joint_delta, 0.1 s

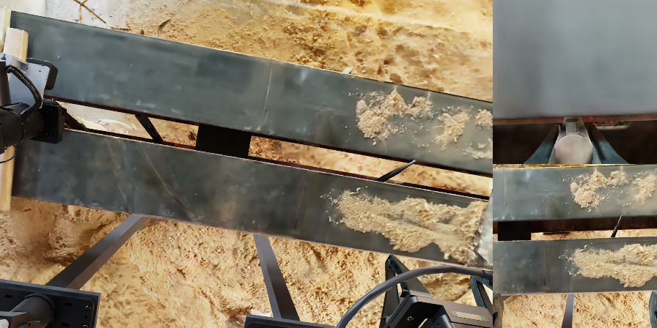R joints -13 78 98 -83 -6 -11, 278 -297 306, 46 0 -89, -2 -100 -1, 98. L joints 6 111 61 -26 2 6, 377 283 -13, 25 0 -97, 0 -100 0, 19. Camera 385 -50 637, -7 -7 -100, 17 -98 5

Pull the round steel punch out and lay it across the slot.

L500456531432501500481
